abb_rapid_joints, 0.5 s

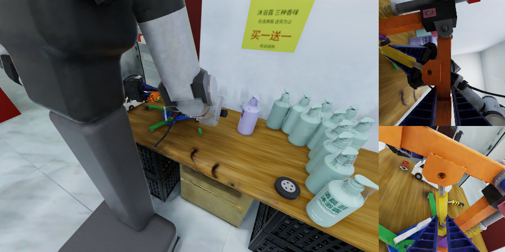R joints -19 -14 7 -47 -106 68 112, 343 -23 133, 24 95 -20, 82 -9 56, 14. L joints 3 15 -14 -77 117 63 130, 275 -7 212, 38 -93 -1, -13 -7 99, 24. Camera -279 -440 585, 69 33 -64, 44 -90 1
T_ROB_R: MoveAbsJ [-19.2,-13.9,7.4,-47.4,-105.7,68.2,112.2], vmax, fine, tool0;
T_ROB_R: g_MoveTo 14.2;
T_ROB_L: MoveAbsJ [2.6,15.0,-13.7,-76.7,117.5,62.8,130.0], vmax, fine, tool0;
T_ROB_L: g_MoveTo 24.2;

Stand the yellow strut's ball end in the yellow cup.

T_ROB_R: MoveAbsJ [-19.2,-13.9,7.4,-47.2,-105.7,68.3,112.0], vmax, fine, tool0;
T_ROB_R: g_MoveTo 0.0;
T_ROB_L: MoveAbsJ [0.4,15.6,-15.7,-71.3,122.2,63.5,138.9], vmax, fine, tool0;
T_ROB_L: g_MoveTo 16.0;
